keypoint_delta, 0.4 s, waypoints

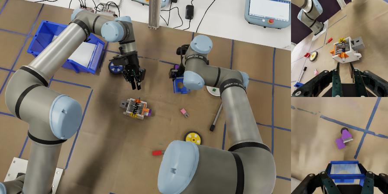R 181 905 391, -9 100 -2, 99 9 9, 74. L -44 870 332, 18 59 -79, -81 54 22, 28. Camera 972, 0 95 31, 100 0 0

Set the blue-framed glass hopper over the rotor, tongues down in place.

R418419438461441606401475604 L500500500504498499496503501
